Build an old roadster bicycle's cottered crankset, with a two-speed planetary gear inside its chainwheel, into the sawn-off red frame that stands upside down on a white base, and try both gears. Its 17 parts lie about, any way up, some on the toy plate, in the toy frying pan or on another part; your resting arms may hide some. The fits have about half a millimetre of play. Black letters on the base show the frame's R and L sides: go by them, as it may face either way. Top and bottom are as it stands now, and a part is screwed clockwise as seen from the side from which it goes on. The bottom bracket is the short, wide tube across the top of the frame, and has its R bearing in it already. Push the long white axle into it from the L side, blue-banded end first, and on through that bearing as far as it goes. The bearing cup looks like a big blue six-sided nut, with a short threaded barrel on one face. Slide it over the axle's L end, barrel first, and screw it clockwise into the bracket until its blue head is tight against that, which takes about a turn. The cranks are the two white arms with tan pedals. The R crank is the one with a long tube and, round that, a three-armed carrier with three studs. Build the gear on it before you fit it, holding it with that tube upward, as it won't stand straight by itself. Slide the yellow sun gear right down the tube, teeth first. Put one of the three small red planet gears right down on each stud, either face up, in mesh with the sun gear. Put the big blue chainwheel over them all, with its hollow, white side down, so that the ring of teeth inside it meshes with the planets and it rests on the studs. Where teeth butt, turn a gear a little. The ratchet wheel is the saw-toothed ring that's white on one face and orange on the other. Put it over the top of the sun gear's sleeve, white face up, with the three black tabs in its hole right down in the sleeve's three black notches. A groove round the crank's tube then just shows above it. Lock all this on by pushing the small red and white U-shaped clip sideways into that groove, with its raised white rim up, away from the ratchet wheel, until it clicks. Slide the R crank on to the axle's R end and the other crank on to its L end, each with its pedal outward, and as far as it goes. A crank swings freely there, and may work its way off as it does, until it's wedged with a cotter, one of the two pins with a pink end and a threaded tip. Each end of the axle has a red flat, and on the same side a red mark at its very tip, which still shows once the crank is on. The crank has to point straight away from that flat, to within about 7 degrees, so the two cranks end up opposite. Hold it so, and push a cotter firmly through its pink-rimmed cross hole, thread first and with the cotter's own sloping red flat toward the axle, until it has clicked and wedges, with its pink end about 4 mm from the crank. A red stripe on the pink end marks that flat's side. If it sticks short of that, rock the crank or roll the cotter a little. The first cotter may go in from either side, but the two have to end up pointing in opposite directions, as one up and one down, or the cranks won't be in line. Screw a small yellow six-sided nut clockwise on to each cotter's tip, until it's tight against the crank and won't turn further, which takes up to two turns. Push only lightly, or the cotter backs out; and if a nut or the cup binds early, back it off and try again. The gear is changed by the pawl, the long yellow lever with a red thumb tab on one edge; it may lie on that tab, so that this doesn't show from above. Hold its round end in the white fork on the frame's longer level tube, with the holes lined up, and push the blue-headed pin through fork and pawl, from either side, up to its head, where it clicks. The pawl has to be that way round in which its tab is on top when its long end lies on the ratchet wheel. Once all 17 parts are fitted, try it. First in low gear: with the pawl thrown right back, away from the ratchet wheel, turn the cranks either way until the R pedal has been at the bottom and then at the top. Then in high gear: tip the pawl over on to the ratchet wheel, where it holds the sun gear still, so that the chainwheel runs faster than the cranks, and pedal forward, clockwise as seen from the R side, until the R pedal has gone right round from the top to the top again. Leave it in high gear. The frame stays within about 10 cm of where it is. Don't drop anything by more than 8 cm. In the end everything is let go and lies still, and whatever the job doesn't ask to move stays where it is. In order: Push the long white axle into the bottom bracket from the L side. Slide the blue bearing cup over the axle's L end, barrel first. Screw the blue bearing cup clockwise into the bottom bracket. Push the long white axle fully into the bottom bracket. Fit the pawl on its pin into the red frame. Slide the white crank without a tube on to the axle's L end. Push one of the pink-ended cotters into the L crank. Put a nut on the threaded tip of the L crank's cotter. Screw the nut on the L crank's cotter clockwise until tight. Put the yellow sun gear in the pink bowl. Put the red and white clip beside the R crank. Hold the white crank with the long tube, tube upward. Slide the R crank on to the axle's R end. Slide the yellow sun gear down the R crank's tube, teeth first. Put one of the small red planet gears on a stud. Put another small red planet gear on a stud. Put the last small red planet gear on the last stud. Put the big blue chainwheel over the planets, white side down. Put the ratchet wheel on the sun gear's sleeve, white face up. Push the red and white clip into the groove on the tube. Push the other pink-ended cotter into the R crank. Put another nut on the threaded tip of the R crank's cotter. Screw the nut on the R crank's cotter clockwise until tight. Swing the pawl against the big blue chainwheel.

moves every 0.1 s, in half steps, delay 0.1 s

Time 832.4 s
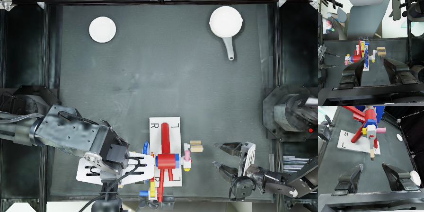C587 R542680222423558527500458591060 L480638213504587450400502496050

R502502504 L497508499
L500506500
L500504500
L503504501
L502504499
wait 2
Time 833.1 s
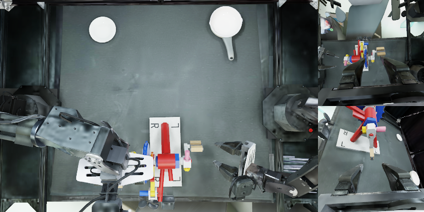C587 R542680222424558527500457590060 L479638213503587450400501497050

hold
hold
hold
hold
